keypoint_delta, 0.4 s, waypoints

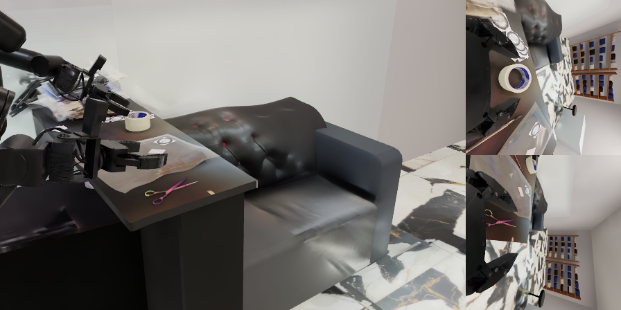R -186 450 1021, 67 26 70, 73 -1 -69, 103. L -378 539 1608, 81 56 17, 21 0 -98, 103. Camera 944, 0 41 91, 100 0 0

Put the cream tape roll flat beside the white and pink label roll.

L513505506498505496495505505
